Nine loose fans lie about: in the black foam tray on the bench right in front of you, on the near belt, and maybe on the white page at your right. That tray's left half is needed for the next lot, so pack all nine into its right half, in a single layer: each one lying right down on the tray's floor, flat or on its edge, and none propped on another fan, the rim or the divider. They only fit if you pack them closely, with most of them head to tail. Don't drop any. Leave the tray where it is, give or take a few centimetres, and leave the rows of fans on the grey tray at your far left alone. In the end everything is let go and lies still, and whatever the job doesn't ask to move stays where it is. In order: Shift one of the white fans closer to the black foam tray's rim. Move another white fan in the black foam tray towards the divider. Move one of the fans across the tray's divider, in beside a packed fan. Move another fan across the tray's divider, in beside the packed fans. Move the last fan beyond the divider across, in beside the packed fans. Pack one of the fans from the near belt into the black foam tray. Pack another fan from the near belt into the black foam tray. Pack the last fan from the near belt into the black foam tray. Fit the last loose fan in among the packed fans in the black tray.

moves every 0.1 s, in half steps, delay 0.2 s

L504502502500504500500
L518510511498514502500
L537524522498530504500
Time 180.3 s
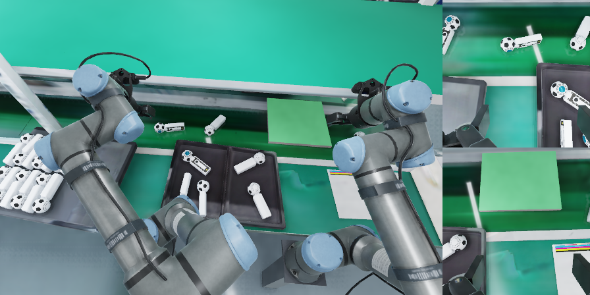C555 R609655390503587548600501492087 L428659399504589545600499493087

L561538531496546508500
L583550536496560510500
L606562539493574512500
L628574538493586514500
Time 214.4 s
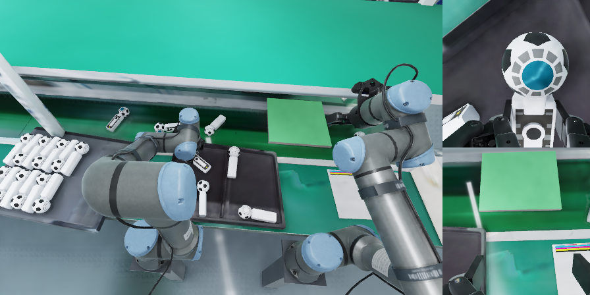C555 R609655390503587548600501492087 L472741405498600501563501578042

L517482489500506504490
hold
hold
hold
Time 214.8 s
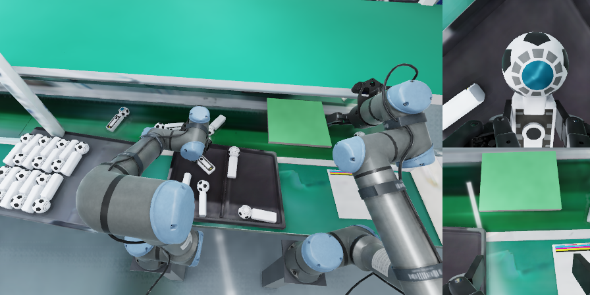C555 R609655390503587548600501492087 L478734401493600501568504573042

hold
L523502487500512498490
L578500447498540496490
L643500388496576490490
L678498332497602488490
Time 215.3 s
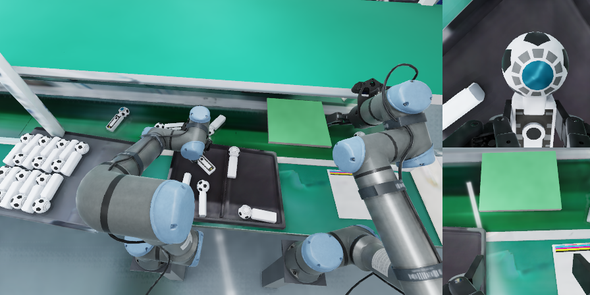C555 R609655390503587548600501492087 L480735400494600501572504570042

L669500305495608486490
L634500314497598488490
L582502367496568492490
L535502433498532496490
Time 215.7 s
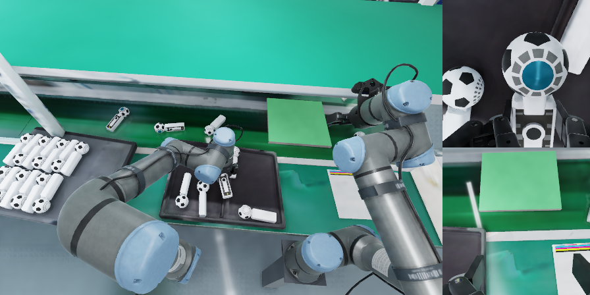C555 R609655390503587548600501492087 L512734367503600499600497509042

L507500482500508498490
hold
hold
hold
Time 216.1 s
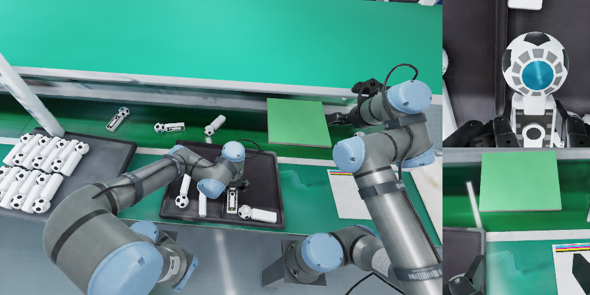C555 R609655390503587548600501492087 L516734359505600498600495495042

hold
L502512498500500504490
L502522498500500506490
L502520498502500506490
L502516500
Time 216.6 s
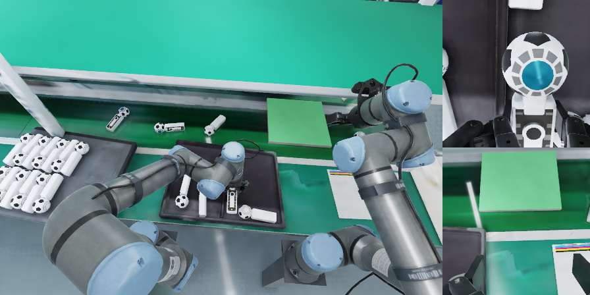C555 R609655390503587548600501492087 L516736359504600498600496495042

L500518500502500504490
L500520500
L500518500
L500516500
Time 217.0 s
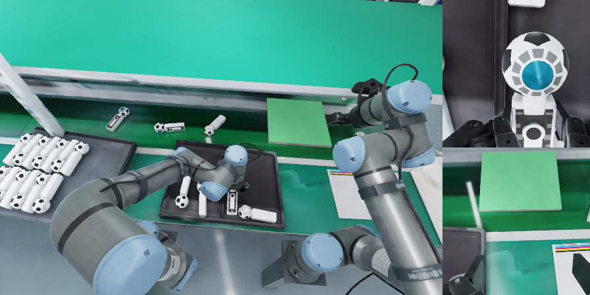C555 R609655390503587548600501492087 L517739359501600499600499495042

L500518498
L500516498
L500516498
L500514500
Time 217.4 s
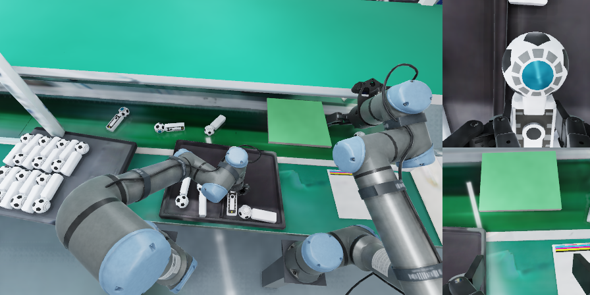C555 R609655390503587548600501492087 L517742359501600499600499495042

L500512500
L500510500
L500510498
L500510498
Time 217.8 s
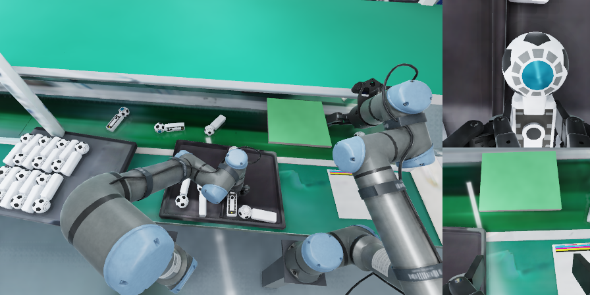C555 R609655390503587548600501492087 L517744359501600499600499495042

L500510498
L500508500
L500506500
L500506500
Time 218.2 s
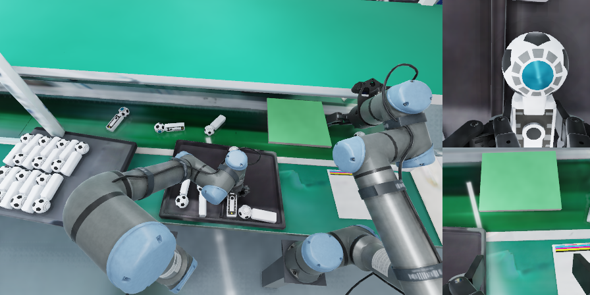C555 R609655390503587548600501492087 L517746359501600499600499495042

L498506498
L498508498
L498506498
L500506500
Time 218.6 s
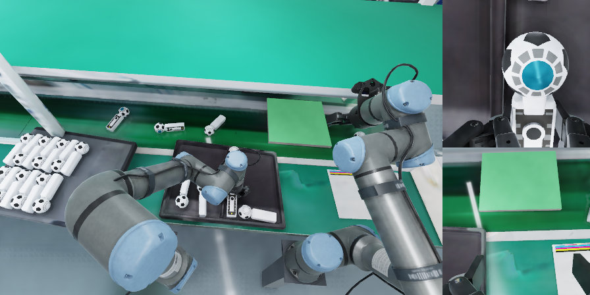C555 R609655390503587548600501492087 L517747358501600499600499495042

L498504500
L498506500
L496506498
L498506498
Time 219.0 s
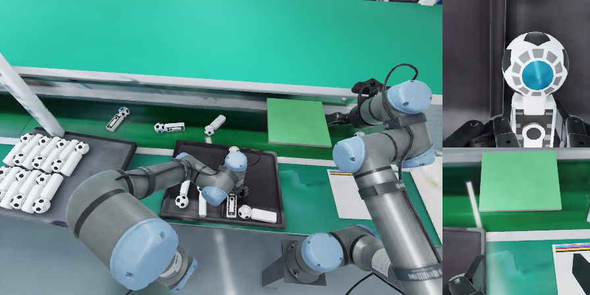C555 R609655390503587548600501492087 L516748358501600499600499495042

L498506498
hold
hold
hold
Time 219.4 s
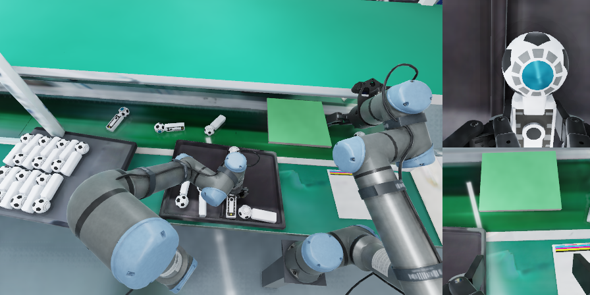C555 R609655390503587548600501492087 L516748358501600499600499495042

hold
L498500500500500500514
L500500500500500500507
L500498502500500500507
hold
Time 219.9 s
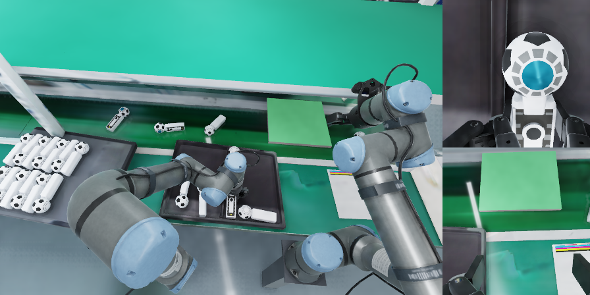C555 R609655390503587548600501492087 L516749358500600499600499495045

L500486500
L500474500
L488458501498502496500
L476452503496504492500
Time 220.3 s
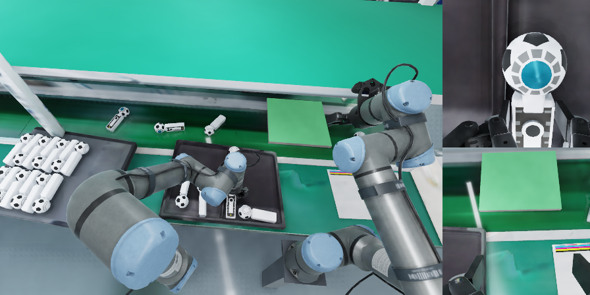C555 R609655390503587548600501492087 L516747358500600499600500495049

L450448504497504486500
L432448501497504484500
L448466500496502490500
L478484499
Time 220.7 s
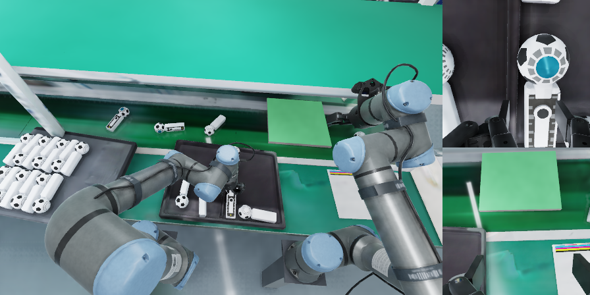C555 R609655390503587548600501492087 L508738359508600497599492493049

hold
hold
hold
L454498508504494508500
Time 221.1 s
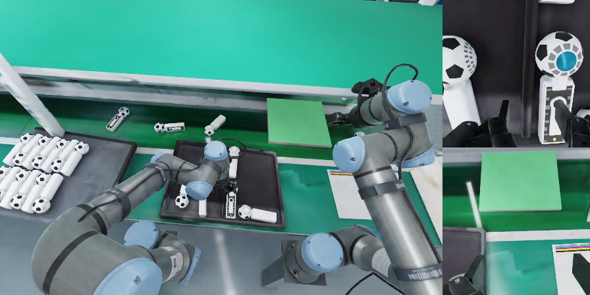C555 R609655390503587548600501492087 L506736358509599496599491493049

L369494512505482522500
L336494507505476528500
L392496499503484520500
L468500497502496506500
hold
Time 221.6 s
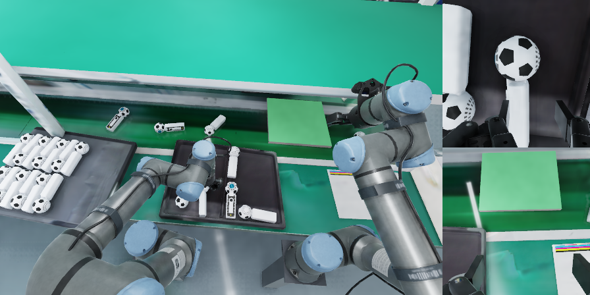C555 R609655390503587548600501492087 L486735360497600499600503502049

hold
hold
hold
L500512500500500498507
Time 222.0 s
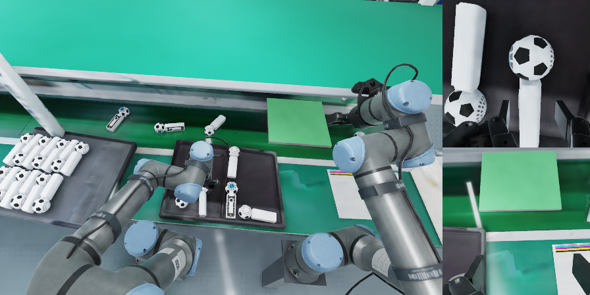C555 R609655390503587548600501492087 L484735360496600500600504503049

L500520500500500496507
L498520500500500496507
L498518500500500496500
L498518500500500496500
L500518500500500496500
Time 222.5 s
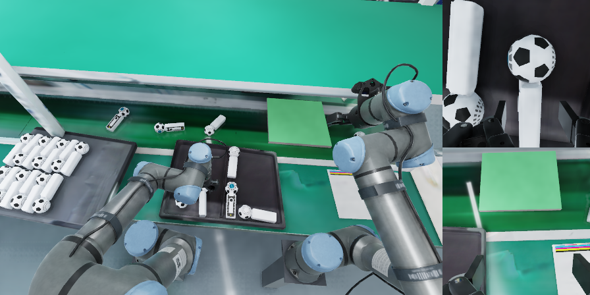C555 R609655390503587548600501492087 L484738360498600500600502503056

L500518500
L500518500
L500516500
L500514500
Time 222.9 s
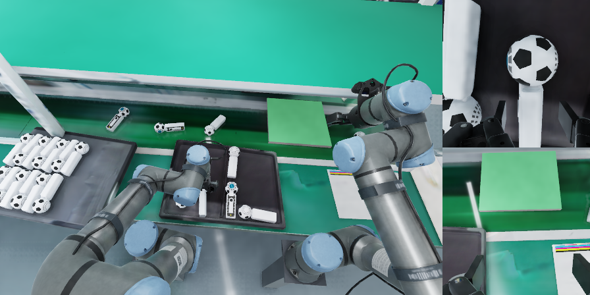C555 R609655390503587548600501492087 L484741360500600500600500503056

L500514500
L500514498
L500512500
L500510500
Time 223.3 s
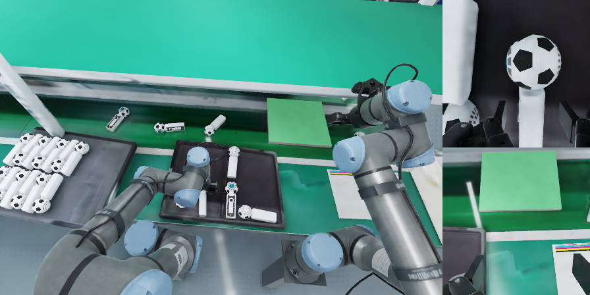C555 R609655390503587548600501492087 L483743360500600500600500503056

L500508500
L500508498
L500508500
L500508500
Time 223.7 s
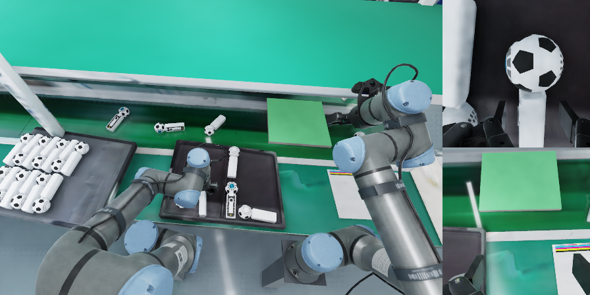C555 R609655390503587548600501492087 L483745360500600500600500503056

L500506500
L500506498
L500506500
L500506500
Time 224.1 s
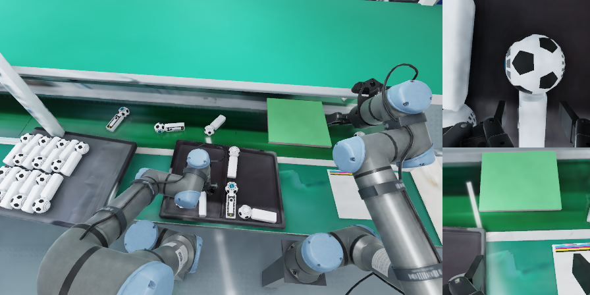C555 R609655390503587548600501492087 L483746360500600500600500503056

L500506500
L500506498
L500506500
L500506500
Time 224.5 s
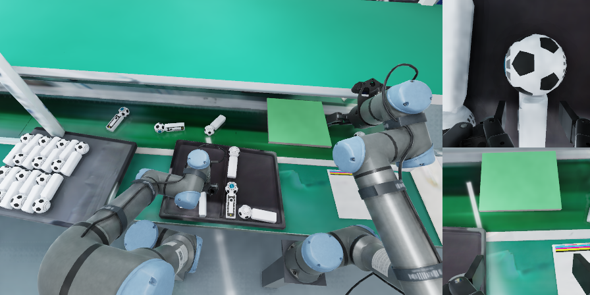C555 R609655390503587548600501492087 L483747360500600500600500503056

L500506500
L500506498
L500504500
hold
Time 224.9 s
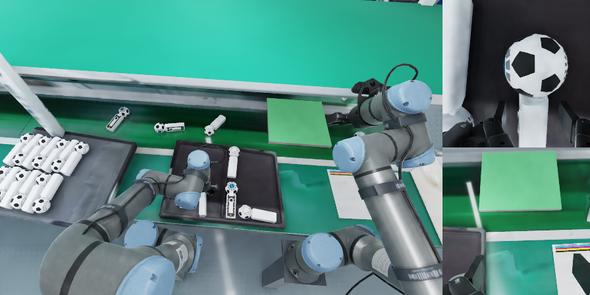C555 R609655390503587548600501492087 L483748360500600500600500503056

hold
hold
hold
L500500500500500500460
L500500500500500500460
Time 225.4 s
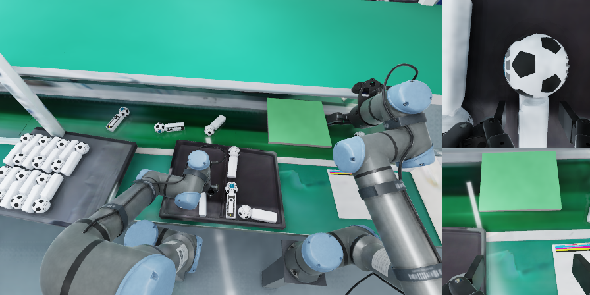C555 R609655390503587548600501492087 L483748360500600500600500503056

L500500500502500500460
L500500500500500500461
L500500500500500500471
L500500498500500500471
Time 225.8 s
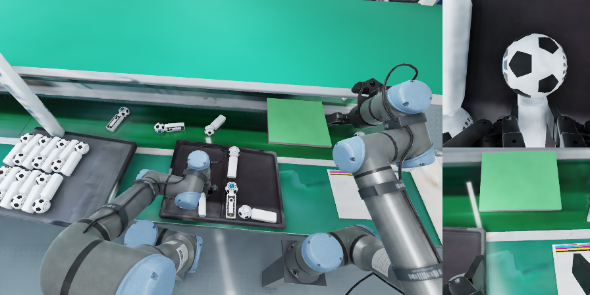C555 R609655390503587548600501492087 L484748360500600500600500503030

L500484500500500500471
L500468500
L500444498500504498490
L500434494500506494490
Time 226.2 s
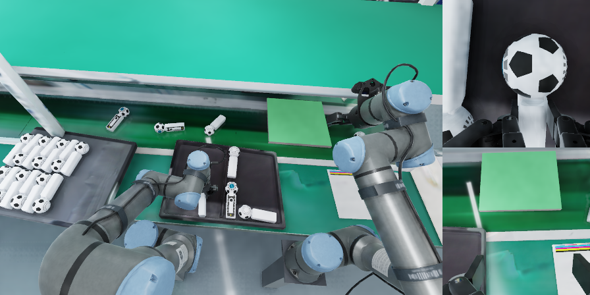C555 R609655390503587548600501492087 L483747360500600500600500503030

L499434474501518488490
L498442456501528482490
L498466464501524486490
L499486484500510494490
